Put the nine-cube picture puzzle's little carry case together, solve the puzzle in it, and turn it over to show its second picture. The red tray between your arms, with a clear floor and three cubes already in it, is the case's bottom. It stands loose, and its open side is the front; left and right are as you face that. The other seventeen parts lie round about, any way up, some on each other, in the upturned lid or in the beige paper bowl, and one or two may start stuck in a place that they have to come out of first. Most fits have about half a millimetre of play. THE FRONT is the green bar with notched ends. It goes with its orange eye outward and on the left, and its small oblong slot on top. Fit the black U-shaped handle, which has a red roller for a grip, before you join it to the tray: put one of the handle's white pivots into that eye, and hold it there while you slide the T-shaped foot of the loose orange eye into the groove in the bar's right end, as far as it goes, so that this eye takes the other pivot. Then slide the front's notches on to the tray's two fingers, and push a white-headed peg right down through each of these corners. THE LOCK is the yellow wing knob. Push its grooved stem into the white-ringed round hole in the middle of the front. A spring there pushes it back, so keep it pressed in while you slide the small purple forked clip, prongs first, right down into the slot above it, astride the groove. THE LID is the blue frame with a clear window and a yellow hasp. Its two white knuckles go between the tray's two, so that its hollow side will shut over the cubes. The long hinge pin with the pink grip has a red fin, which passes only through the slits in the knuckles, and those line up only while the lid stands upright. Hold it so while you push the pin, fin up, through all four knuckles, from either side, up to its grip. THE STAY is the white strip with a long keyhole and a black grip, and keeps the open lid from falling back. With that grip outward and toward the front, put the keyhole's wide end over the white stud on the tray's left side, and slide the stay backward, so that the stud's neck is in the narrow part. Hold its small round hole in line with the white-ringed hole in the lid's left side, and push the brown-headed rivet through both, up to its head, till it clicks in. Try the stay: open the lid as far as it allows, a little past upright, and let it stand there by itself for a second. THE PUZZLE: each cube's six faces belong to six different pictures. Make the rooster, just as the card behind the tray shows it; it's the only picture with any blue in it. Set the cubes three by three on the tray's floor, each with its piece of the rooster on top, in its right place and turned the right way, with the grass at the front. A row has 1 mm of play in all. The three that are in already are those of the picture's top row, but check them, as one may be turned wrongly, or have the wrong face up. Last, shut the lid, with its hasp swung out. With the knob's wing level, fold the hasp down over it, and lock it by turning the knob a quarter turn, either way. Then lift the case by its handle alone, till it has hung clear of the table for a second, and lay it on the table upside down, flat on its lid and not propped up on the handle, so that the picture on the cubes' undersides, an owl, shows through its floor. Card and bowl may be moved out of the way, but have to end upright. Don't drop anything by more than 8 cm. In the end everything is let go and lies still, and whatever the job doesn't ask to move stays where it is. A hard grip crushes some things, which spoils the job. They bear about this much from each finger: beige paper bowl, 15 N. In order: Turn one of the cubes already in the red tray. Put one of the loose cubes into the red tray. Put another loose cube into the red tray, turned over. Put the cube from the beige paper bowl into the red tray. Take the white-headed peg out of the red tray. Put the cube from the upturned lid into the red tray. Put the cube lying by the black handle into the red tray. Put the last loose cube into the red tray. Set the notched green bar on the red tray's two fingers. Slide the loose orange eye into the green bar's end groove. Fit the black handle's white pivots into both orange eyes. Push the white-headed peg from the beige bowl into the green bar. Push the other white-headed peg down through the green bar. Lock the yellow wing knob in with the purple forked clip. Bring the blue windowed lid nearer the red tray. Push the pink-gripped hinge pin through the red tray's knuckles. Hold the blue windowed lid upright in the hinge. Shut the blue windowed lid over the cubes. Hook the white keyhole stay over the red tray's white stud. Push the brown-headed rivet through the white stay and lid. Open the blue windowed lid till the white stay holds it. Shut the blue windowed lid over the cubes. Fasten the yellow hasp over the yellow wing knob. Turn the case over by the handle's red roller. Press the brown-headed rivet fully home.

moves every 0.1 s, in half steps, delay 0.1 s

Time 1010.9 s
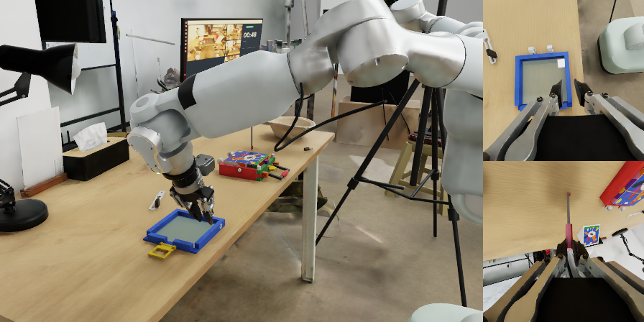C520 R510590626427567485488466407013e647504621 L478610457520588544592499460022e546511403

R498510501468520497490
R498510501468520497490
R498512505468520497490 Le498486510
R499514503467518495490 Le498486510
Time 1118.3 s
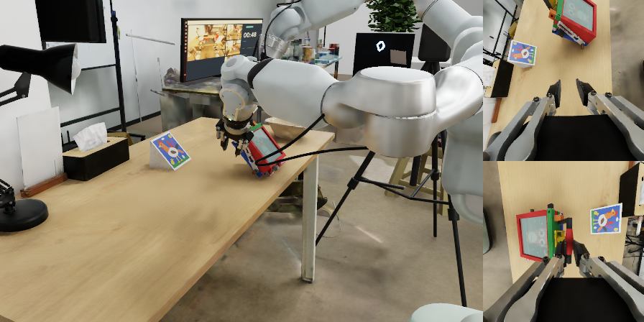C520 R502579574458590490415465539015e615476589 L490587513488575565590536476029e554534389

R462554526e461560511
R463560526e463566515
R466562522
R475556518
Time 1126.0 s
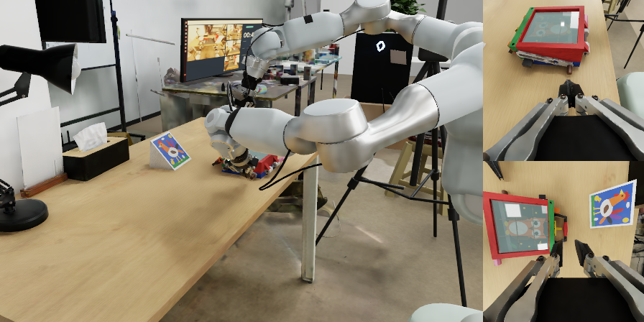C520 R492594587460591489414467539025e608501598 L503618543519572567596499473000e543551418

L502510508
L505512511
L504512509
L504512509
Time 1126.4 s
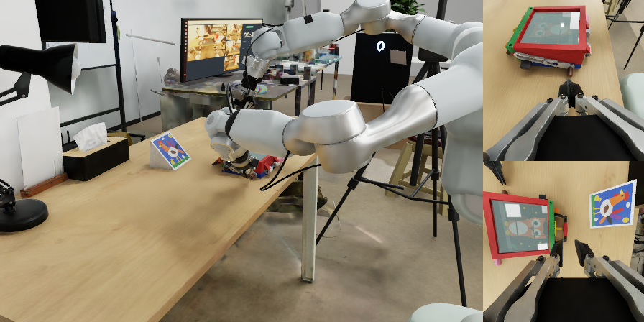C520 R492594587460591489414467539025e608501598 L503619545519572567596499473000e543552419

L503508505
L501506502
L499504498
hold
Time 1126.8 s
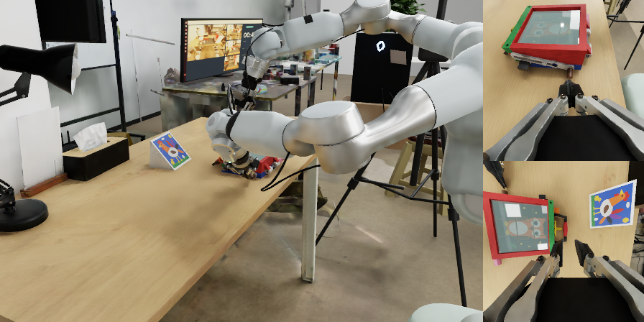C520 R492594587460591489414467539025e608501598 L504620545519572567596499473000e542552420

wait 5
L502500504
L506500508
L506500508
L506500508
L503500505
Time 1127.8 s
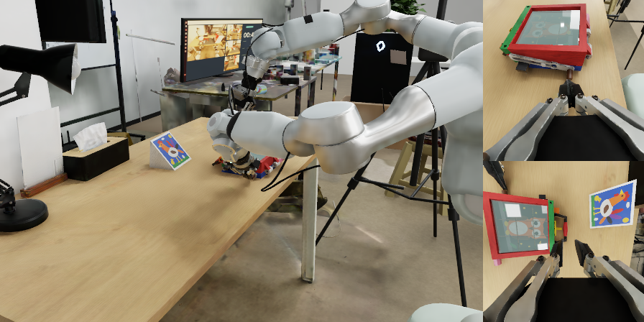C520 R492594587460591489414467539025e608501598 L505620547519572567596499473000e542552421

L504500505
L504500505
L505500506
L505500506
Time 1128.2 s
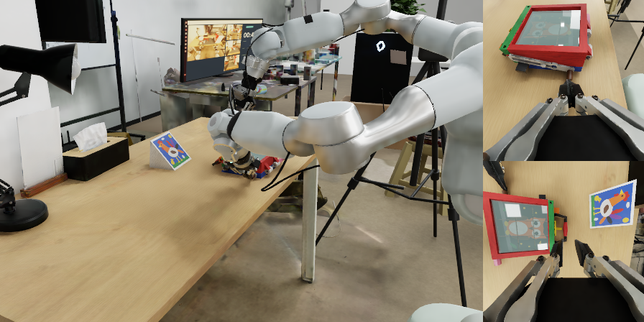C520 R492594587460591489414467539025e608501598 L504620547519572567596499474000e542553421

L505498506
L505498506
L505498506
L507498506
L506498504
L504498505
L503498503
hold
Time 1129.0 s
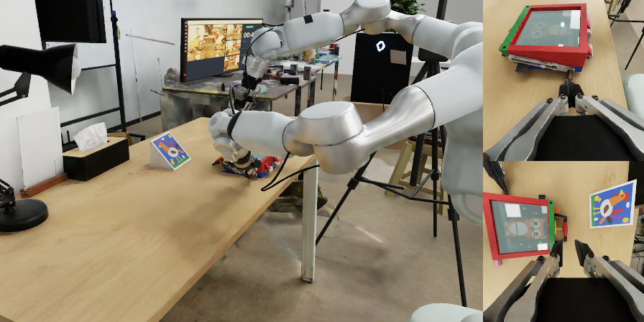C520 R492594587460591489414467539025e608501598 L505620548519572567596499473000e542553421

hold
hold
L497492488
L492482477
L482464460500498500540
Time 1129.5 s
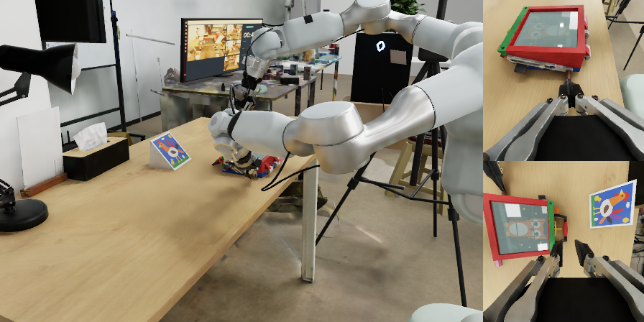C520 R492594587460591489414467539025e608501598 L506619546520572567596498473000e543551419

L477450449500498500540
L474442444499498503532
L475440445499498503513
L482462466
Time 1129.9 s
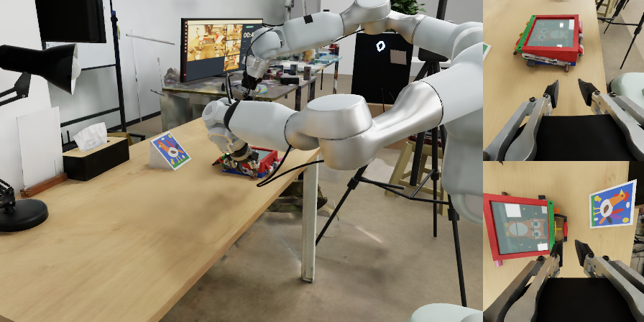C520 R492594587460591489414467539025e608501598 L502609536520572566596498473039e543548413

L488488488
hold
L497502497
L497502497
L496502495
L496502495
L497502497
L497500497
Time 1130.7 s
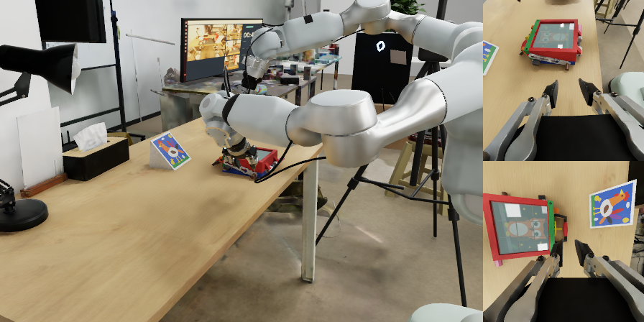C520 R492594587460591489414467539025e608501598 L501607534519572567596499473039e544546411

hold
hold
hold
hold
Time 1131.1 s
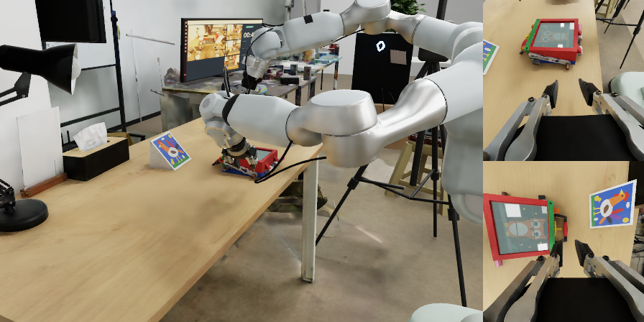C520 R492594587460591489414467539025e608501598 L501607534519572567596499474039e544546411

hold
hold
hold
hold
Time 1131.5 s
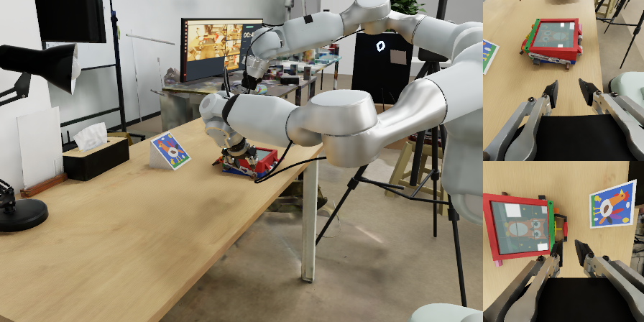C520 R492594587460591489414467539025e608501598 L501607534519572567596499474039e544546411

hold
hold
hold
hold
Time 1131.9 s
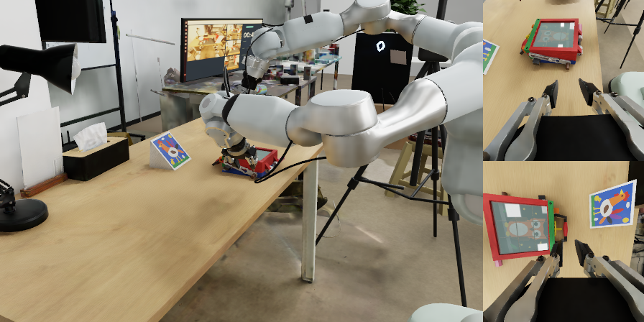C520 R492594587460591489414467539025e608501598 L501607534519572567596499474039e544546411

done
